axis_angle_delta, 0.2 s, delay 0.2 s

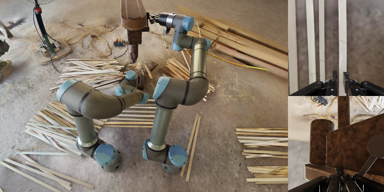R 816 -24 578, 63 75 -21, -76 65 1, 0. L 487 88 34, -1 1 -100, 100 -1 -1, 14. Camera -167 9 1072, 55 -2 -83, 1 -100 3

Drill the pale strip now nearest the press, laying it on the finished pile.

right rotation: -0.07 0.42 0.91 0.1; gripper: 0.0
left position: 0.0 0.0 1.6; rotation: -0.85 0.51 -0.16 0.1; gripper: 0.0
